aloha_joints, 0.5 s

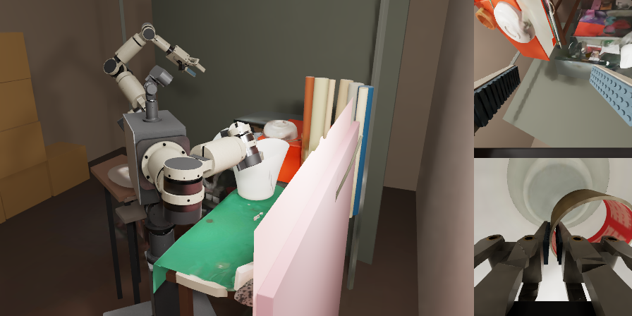R joints -4 123 151 39 95 -46 30, 468 79 60, 32 34 -88, -73 68 0, 7. L joints -121 41 73 -93 53 -81 -42, 341 521 496, 78 2 -63, -31 88 -36, 76. Camera -230 -1394 766, 35 87 -34, 93 -37 0
[-2.113, 0.720, 1.282, -1.616, 0.922, -1.419, -0.725, 1.00, -0.070, 2.144, 2.631, 0.679, 1.661, -0.797, 0.519, 0.09]

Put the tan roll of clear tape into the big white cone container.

[-2.113, 0.720, 1.282, -1.616, 0.922, -1.419, -0.725, 1.00, -0.077, 2.144, 2.642, 0.678, 1.645, -0.802, 0.521, 0.29]
